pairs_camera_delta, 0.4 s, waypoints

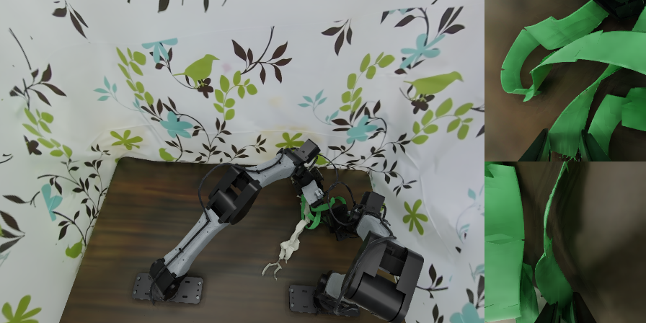R 283 195 924, -32 6 95, 29 96 3, 10. L 280 119 976, 65 59 48, -75 60 27, 22. Camera 898, 2 -55 -84

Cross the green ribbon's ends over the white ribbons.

R: position x=+0 y=+0 z=+0 rotation rx=-0.1 ry=+0.0 rz=+0.3 grip=-10 | L: position x=-29 y=-22 z=-34 rotation rx=-0.2 ry=-0.1 rz=+0.3 grip=+1
